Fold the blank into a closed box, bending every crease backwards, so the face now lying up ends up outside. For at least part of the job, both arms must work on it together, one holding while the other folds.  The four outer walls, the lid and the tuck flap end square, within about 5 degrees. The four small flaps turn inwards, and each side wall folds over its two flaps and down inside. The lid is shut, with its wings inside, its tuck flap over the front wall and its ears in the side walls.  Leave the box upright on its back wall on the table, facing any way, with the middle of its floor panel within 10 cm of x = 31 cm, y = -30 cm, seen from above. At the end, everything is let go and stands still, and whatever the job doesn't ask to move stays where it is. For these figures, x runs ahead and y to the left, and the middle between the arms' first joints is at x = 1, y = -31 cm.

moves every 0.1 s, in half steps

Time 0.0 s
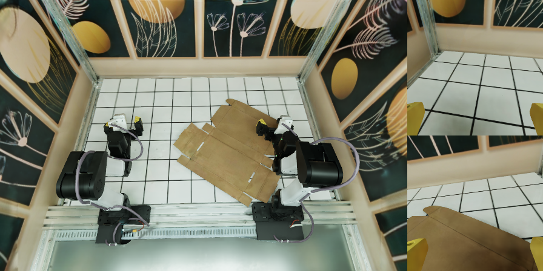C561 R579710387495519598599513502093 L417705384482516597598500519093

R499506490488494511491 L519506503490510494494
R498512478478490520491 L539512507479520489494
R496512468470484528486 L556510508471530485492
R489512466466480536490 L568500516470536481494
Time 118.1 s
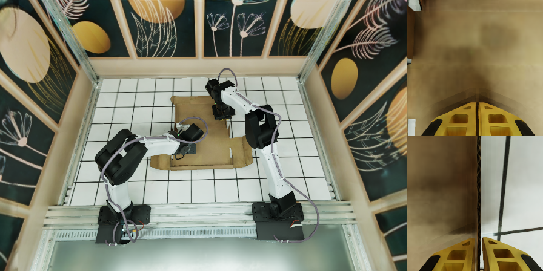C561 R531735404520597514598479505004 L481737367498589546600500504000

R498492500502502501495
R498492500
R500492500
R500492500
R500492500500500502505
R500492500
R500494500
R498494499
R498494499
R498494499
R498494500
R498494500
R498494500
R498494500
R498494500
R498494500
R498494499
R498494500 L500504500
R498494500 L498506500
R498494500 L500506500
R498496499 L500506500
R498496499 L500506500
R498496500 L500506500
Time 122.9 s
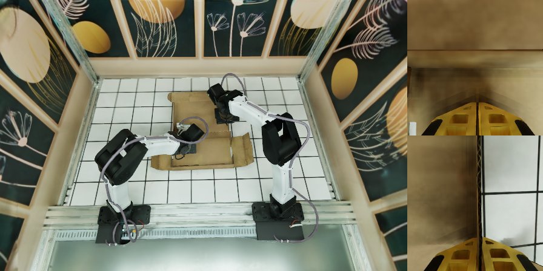C561 R531718392517592535598482501001 L482737368498588547600500504000

R500494494517504496500 L499508494
R500494494517504496500 L499508494
R500496494515504494500 L499508494
R501498496513504495500 L499508494
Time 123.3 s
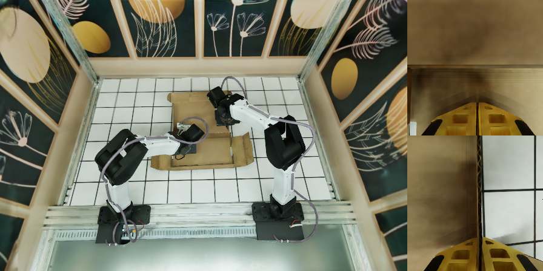C561 R531717390516590540598482500001 L482737368498588548600500504000

R501498496513504495500 L500508494
R501500498511504495500 L500508494
R500500500509504496500 L500508494
R500502502507504494500 L500508494
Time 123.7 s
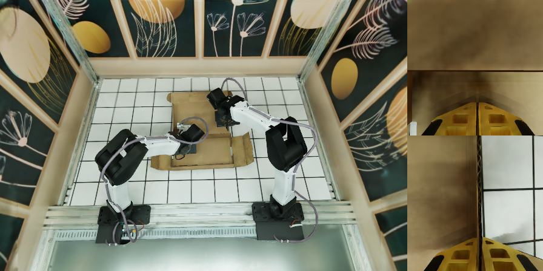C561 R531717389516590541598482500001 L482737368498588548600500504000

R500502502507504494500 L500508494
R500502502507504494500 L500508494
R500502502507504494500 L500508494
R500502502507504496500 L500508494
R502504501 L500508494
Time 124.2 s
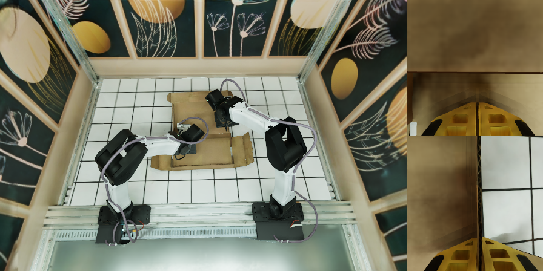C561 R531717389519588543598480499001 L482737368498588548600500504000

R503504503 L500508494
R501502504 L500508494
R501502504 L500508494
R501502504 L500508494
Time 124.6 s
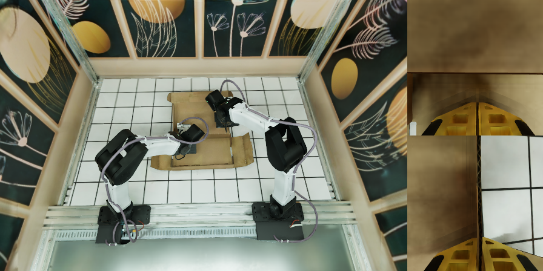C561 R532717389519588543598480498001 L482737368498588548600500504000

L500508494
L499508494
L500508494
L500508494
R501500504500500500514 L500508494
